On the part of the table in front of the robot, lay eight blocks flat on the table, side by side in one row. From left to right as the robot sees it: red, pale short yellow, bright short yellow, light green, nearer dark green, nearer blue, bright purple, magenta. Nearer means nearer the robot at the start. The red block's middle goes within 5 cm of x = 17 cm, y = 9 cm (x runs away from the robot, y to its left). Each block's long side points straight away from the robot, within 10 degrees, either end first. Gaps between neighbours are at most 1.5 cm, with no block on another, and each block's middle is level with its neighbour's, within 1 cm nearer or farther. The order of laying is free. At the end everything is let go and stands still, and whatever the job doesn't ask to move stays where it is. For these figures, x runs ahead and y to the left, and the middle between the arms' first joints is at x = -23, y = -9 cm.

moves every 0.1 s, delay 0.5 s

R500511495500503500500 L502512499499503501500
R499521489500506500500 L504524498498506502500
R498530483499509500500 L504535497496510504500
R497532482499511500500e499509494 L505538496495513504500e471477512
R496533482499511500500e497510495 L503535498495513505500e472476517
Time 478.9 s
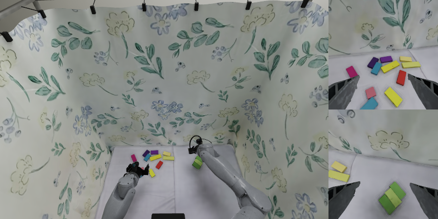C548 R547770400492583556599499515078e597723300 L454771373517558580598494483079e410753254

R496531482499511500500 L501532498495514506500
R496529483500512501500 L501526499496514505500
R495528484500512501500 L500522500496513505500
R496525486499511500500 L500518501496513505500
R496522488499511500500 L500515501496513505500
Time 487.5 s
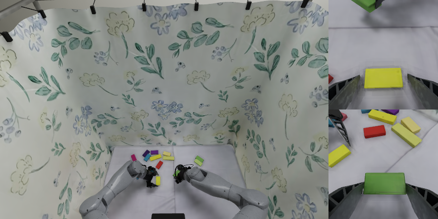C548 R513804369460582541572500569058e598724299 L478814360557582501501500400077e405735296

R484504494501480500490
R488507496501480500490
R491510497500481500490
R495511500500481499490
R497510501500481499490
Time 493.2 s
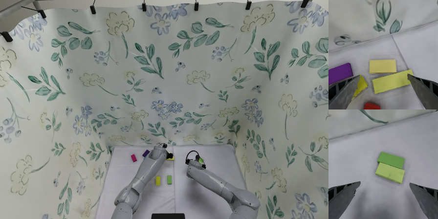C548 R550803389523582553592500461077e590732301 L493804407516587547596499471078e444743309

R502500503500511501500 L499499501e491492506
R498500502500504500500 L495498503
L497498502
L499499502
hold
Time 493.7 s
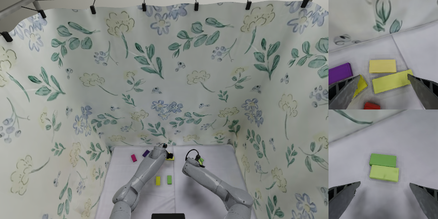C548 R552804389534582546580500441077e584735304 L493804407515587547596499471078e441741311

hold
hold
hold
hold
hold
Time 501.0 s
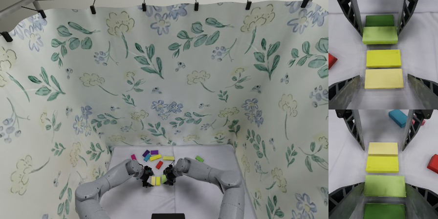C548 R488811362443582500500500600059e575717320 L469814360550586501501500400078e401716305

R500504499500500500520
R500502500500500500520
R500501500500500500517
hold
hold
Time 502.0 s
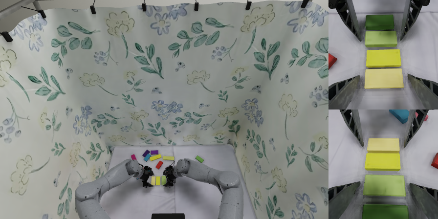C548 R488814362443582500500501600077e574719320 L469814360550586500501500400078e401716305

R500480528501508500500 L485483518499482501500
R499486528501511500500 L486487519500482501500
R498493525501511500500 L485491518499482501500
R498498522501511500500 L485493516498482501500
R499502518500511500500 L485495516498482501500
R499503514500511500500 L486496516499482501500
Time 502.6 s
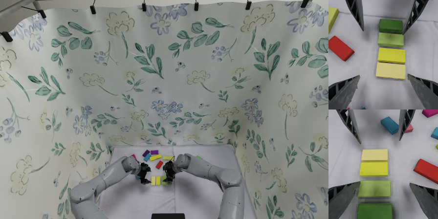C548 R487804368443582502505501600077e575715321 L464806365549587506515498401078e398712303

R499502512500511500500 L486497515499482501500
R499502510500511500500 L487497514498482500500
R498502508500511500500 L487497515498482500494
R498503506500510500500 L486498516499481501494
R498503505500510500500 L486498516499481501493
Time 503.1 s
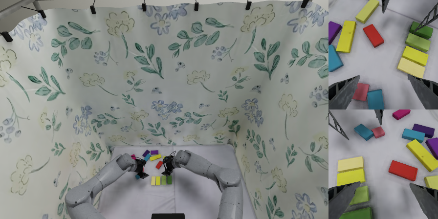C548 R487802379444582514525500597077e573715321 L456802374543588519547496412078e395712300

R499502505500511500500 L487498514498482501500
R498502505499509500500 L487498516498482501495
R499502505499506500500 L487498517499482500500
R499502504500503500500 L488499516499482500494
L488500515498482501500
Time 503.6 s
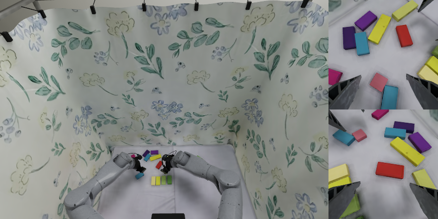C548 R487803385449582525544500590077e573718320 L448801382533590530574495433072e395714299

L490500514498483501495
L491500514498483500500
L492501512498482500495e508502509
L493501511499482500500e508500509
L494499511499483501495
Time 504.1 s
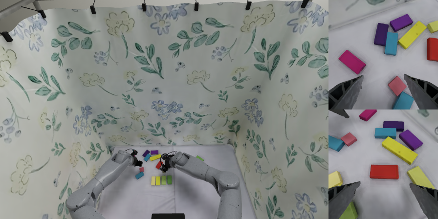C548 R487804387452582530554500584077e572721320 L440801389521591536591495459066e396718299

L496499509499482501500
L498500508499482501500
L499501506499483500500
L502500504499490500500
L502500504499491500500
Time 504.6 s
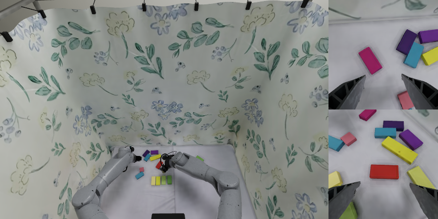C548 R487804387452582530554500584077e572721320 L433802396505593537600496496058e401721303

L499500505499486500500
L500499505500489500500
L501500504500489500500
L499501504499486500500
L501501504499490500500
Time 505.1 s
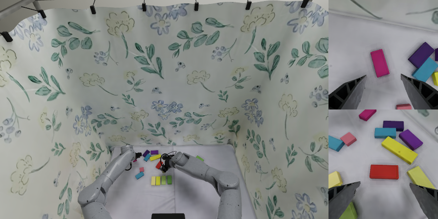C548 R487804387452582530554500584077e572721320 L431802398493593535597499523055e406723306

L503499504500497500500
L503497503
L503497502
L503497502
L502497502
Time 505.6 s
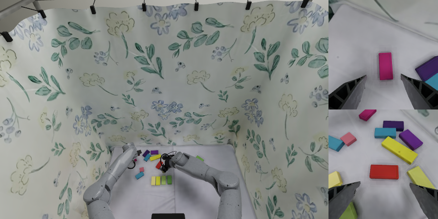C548 R487804387452582531554500584077e572721320 L429803400484594531589500545055e410725309

L502497502
L502497502
L501498502
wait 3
R495506504
R490513507500501500500
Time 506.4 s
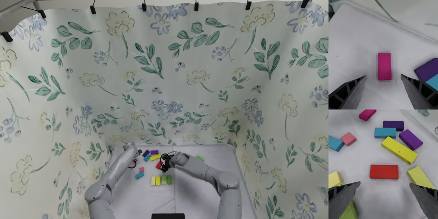C548 R487804387452582531554500584077e571721320 L429803400484594530589500546055e412725309

R486518506
R485520505
R488517504
R491514503
R494510502
R496507501
R497504499500500500460
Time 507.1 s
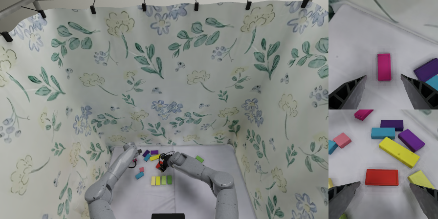C548 R483809390452582532555500584077e566723321 L429803401484594531589500546055e412725309

R499502499500500500460
R500501499500500500460
R500500499500500500460
R500492499500500500460
R500485499500500500460
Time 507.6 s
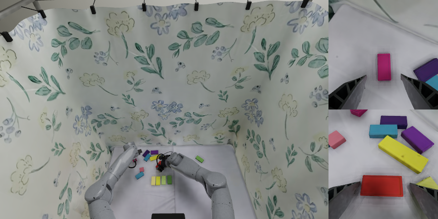C548 R480814392452582531555500584071e559726321 L429803401484594531589500546055e412725309

R505475499
R510470496
R509479498
R506491501
R502498501
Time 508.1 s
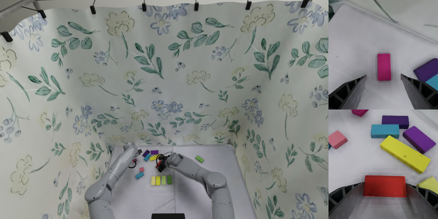C548 R479813391452582531555500584060e560725321 L429803401484594531589500546055e412725309

hold
hold
R494497491500497500490
R487495482500495500490
R482496475500491500490
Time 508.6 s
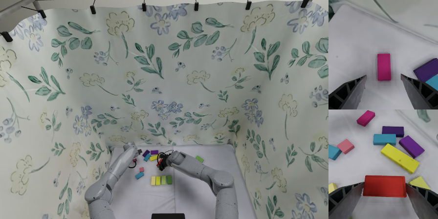C548 R481804390452582532555500584060e566722321 L429803401484594531589500546055e412725310

R481497473500489500490
R480499474500488500490
R479499474500488500490
R479500473500488500490
R479501473500488500490
R481503475500488500490
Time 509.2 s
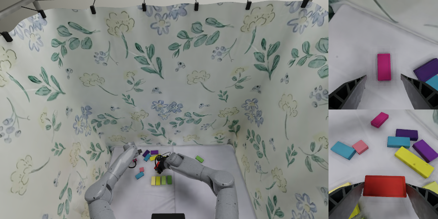C548 R476803383449582527548500588060e566721321 L429803401484594531589500546055e412725310

R482503476500488500490
R485504479500488499490
R486505482500488499490
R490508489500489500490
R494510493500489500490
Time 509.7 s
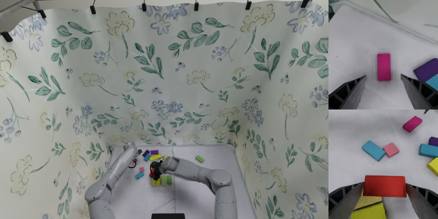C548 R466803370445582516529500596060e564720323 L429803401484594531589500546055e412725310

R499511497501491499490
R499510500501493500490
R500509500500496500490
R501510500
R500509498
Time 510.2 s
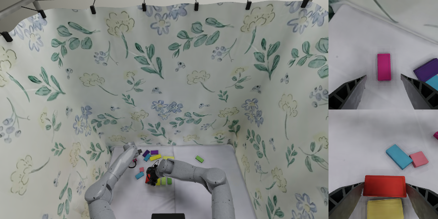C548 R460806361443582504508501600060e558719324 L429803401484594531589500546055e412725310

R500509498
R500506498
R501506498
R500507498
R501506498
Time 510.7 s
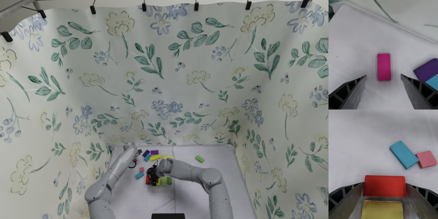C548 R460811361442582500500500600060e554720324 L429803401484594531589500546055e412725310

R500503498500499500519
R500501499500500500519
R501502498500500499516
R501501498
hold
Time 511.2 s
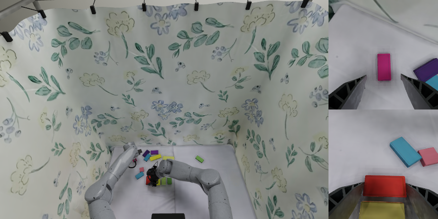C548 R460813361442582500500500600060e553722324 L429803401484594531589500546055e412725310

hold
hold
hold
hold
hold
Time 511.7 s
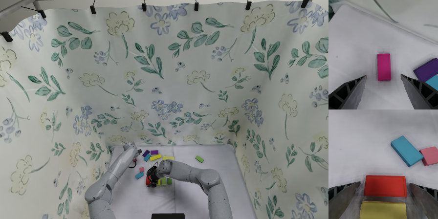C548 R460814361443582500500500600077e553721324 L429803401484594531589500546055e412725310

hold
R499490501
R497480501
R494477503501508502500
R493481503501516504500
R494487499501518504500
R493491498501518504500
R491495497500518504500
R490498497500519504500
R490501496500519504500
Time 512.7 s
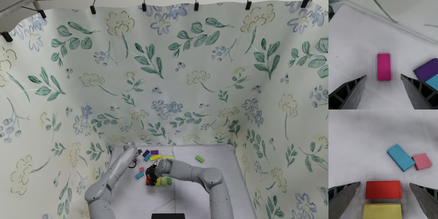C548 R458807362443582506508498600077e556720324 L429803401484594531589500546055e412725310

R490502495500518504500
R490503495500518504500
R489503495500518505500
R490504495500518505500
R490504494500517504500
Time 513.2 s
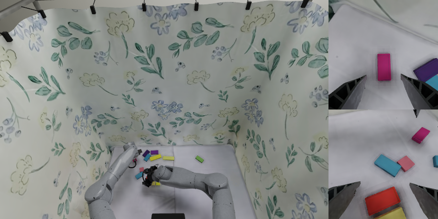C548 R455803364444578529542496591077e560728320 L429803401484594531589500546055e412725310

R491503494500510503500
R491502495500510503500
R494503500501516503500
R492503496499511503500
R493503494498503502500
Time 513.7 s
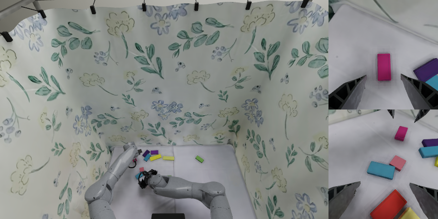C548 R452804365453573549570497571077e557739313 L429803401484594531589500546055e412725310

hold
hold
hold
hold
hold
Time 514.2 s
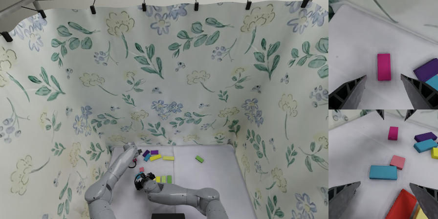C548 R449805364460571558582500557077e550745308 L429803401484594531589500546055e412725310

hold
R496506505
R492512510500501500500
R491515513
R489514512
R492512511
R493509510
R495506507
R497504505
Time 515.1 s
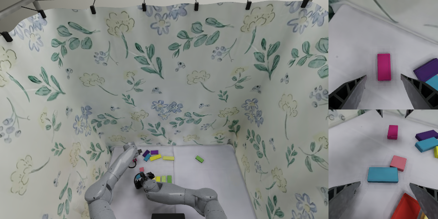C548 R448809366461571558583501555077e547745308 L429803401484594531589500546055e412725310

R498502503501500500460
R500500502501500500460
R500499500500500500460
R500499500500500500460
R500491501500500500460
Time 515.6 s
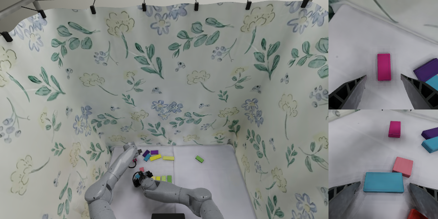C548 R444814370461571558583501555077e541744308 L429803401484594531589500546055e412725310

R500484501500500500460
R504475497
R509470492
R507481495
R503493500
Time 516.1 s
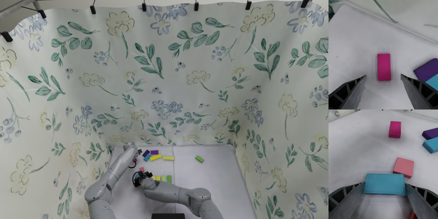C548 R444814371461571558583501555058e540744308 L429803401484594531589500546055e412725310

R502499501
hold
hold
R502500501
R502500501
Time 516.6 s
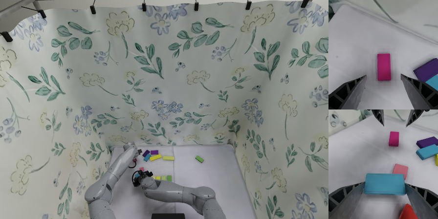C548 R445804368460571558583501555058e545744309 L429803401484594531589500546055e412725310

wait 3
R512498500500497499490 L500508503500499499500
R524497498500494499490 L500516507
R534497499501492500490 L499520507
R537498499501489500490 L499521506499499501500
R539499500500488499490 L498518505
R539499501501489499490 L498514504
R538499501501489499490 L498510503
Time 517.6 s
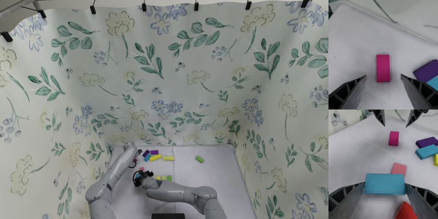C548 R448804368459571557582501558058e549743310 L429804402485594531588499547055e413726310

R537501499500489499490 L499507502
R537501501501489499490 L500503501500500500460
R537501500501489499490 L499501500500500500460
R537501500500489499490 L499500500500500500460
R536501501500489499490 L499499500500500500474
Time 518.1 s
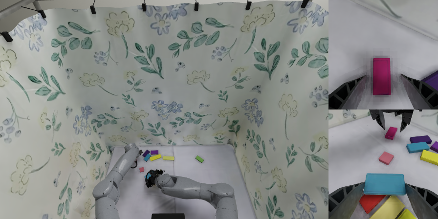C548 R463802366447570548568501573058e569736311 L429813405484594530588500548055e420727313

R537502501501489499490 L499492500500500500474
R538503501501489499490 L499484500500500500474
R538503501500489499490 L500475499
R537502501500489499490 L502470496
R536502501501489499490 L501480498
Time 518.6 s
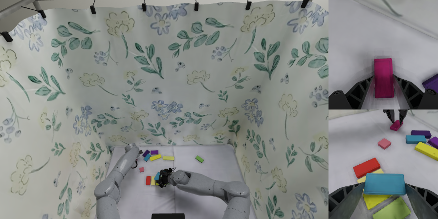C548 R480803364438571535550501587058e584727310 L429814405484594530588500548028e420728314

R534503501501489499490 L500493501
R529505501500489499490
R525506501500489499490
R517509501501489499490
R511511501501489500490
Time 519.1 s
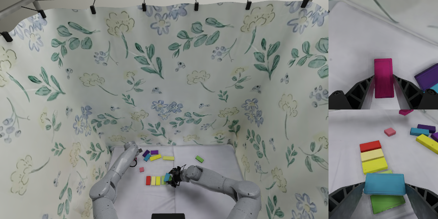C548 R496803362432570520529501596058e592719308 L429805404484594530588500548027e416726312

R503512500500490500490
R501512501500492499490
R498511499500496500490
R499510499
R500507498
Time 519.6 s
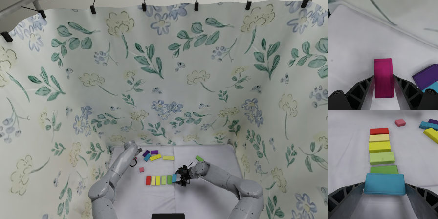C548 R508806361429571506509500600058e593717308 L429804404484594530588500548027e415725312

R499506498
R499507499
R499507498
R500507498
R500507499
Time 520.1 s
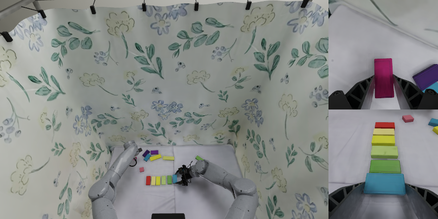C548 R509810362429571501500499600058e589719310 L429804404484594530588500548027e415725312

R500506499
R499504498499499499521
R499502498499499500521
R499501499500500500518
hold
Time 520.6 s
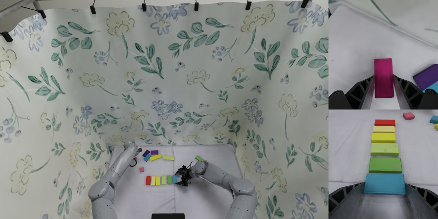C548 R509813362429570501500499600058e588720311 L429804404484594530588500548027e415725312

R500501498
R501502499
R501502499
hold
hold
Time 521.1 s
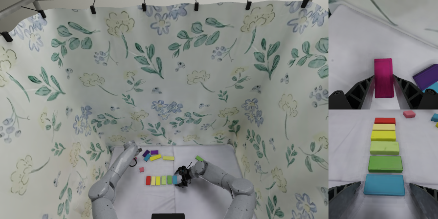C548 R508814362429571500500500600077e587720311 L429804404484594530588500548027e415725312

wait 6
R503489502 L511499495
R507477503 L523498490500502500490
R516472509 L532498487500504500490
R523473513 L533497486500504500490
R527480515 L534498485500505500490
R528484516 L535498485500505500490
R530489516 L535499485500505500490
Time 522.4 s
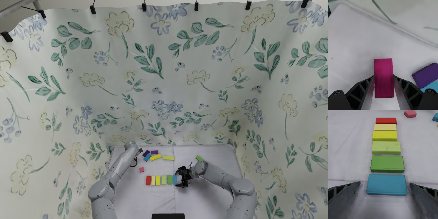C548 R509812361429571500500500600077e589720311 L432804402484594530588500548027e415726312

R530490516 L536498486500505499490
R529492516 L536499485500505500490
R529492516 L536499485500505500490
R529493516 L536500485500505500490
R529493516 L535500486500505500490
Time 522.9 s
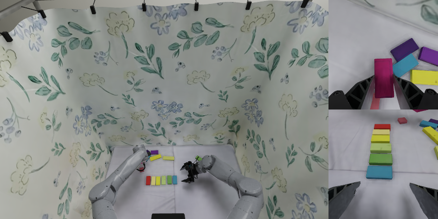C548 R520803366429571499499500600077e593714309 L448803395485594532591500542027e416728310

R527493516 L536501485500505500490
R525493515 L536501485500505500490
R521494513 L536501485500505500490
R518495511 L535500486500505500490
R514497509 L536500485500505500490e514498507
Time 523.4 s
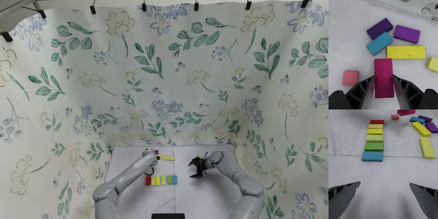C548 R535800372429571499500500600077e594713309 L465803388488594532594500535027e419731311

R512497508 L536501485500505500490e514497508
R510498506 L535499488500506500490
R508498506 L535498487500505500490
R507498505 L535498487501505500490
R505498504 L535499486501505500490
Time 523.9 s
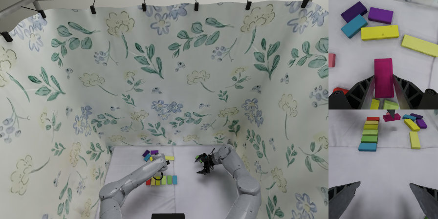C548 R547797378429571500500500600077e591714311 L482803381491594533596500527027e426734312

R505498504 L535501485500505500490e520496508
R505498503 L536501485500505500490e521494508
R505498504 L534498489501505500490
R505498504 L535499487500505500490
R502499503 L532500488500504500490
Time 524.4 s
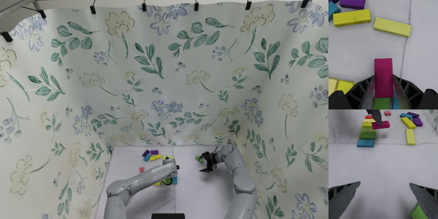C548 R552797380430571500500500600077e588715313 L499803374493594534598500519027e434734315

L531501488501504500490
L526503489500504501490e519493505
L522505490500505501490e517491506
L514505498502505501490
L510508498501505500490
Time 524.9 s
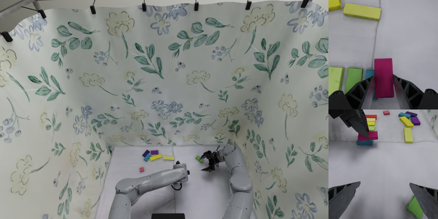C548 R555796382430571500500500600077e585717314 L516804366497594534599499511027e444733317

L505510499500504500490
L501510500
L500509501e502495503
L501508500e503494504
L500502503
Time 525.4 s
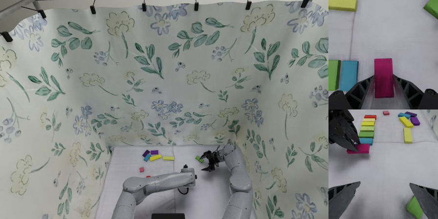C548 R555796382429571500500500600077e585717315 L526806362499594534600500505027e452732318

L500502502
L501503502
Re496498503 L501503501
Re496498503 L501504500
R502500500 L501505501
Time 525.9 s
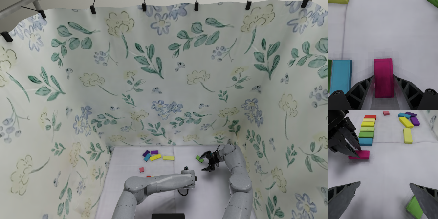C548 R555796382429571500500500600077e584717315 L527812361500594534600500501027e454731318

R501499501 L500504501e502495503
Re497501502 L501501500500501500518e502494504
L500499502501501501518
R502499501 L500499501501501501515
R501499502 L501498501
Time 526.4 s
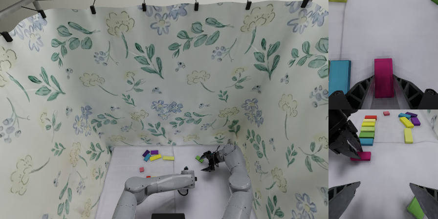C548 R555796382429570500500500600077e584716315 L527813361500594534600500501027e454731318

R501499502 L501498502
L501498502
L501498502
L501498502
L501498502
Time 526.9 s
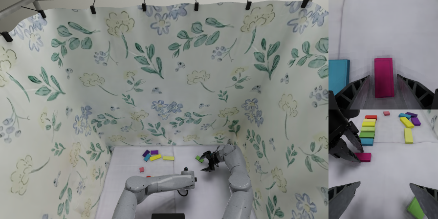C548 R555796382429571500500500600077e584716315 L527815361500594534600500501043e454730319

hold
hold
hold
hold
L497489503
L493477505
